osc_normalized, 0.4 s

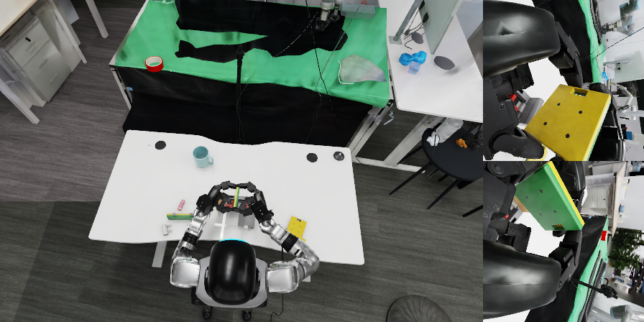R 302 10 245, 12 99 -4, 96 -11 25, 76, tips -14 40 132, -14 128 131, -48 45 63. L 311 10 211, -10 -99 -5, -96 10 -26, 75, tips 2 -43 133, -1 -130 132, -40 -46 63. Camera -133 -16 1255, 51 1 -86, 5 -100 2

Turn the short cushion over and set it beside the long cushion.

[0.000, -0.002, 0.007, 0.004, -0.005, 0.000, 0.37, 0.000, 0.000, 0.000, 0.000, 0.000, 0.000, 0.000, 0.000, 0.000, 0.008, 0.010, 0.000, 0.002, -0.001, 0.013, 0.24, 0.000, 0.000, 0.000, 0.000, 0.000, 0.000, 0.000, 0.000, 0.000]
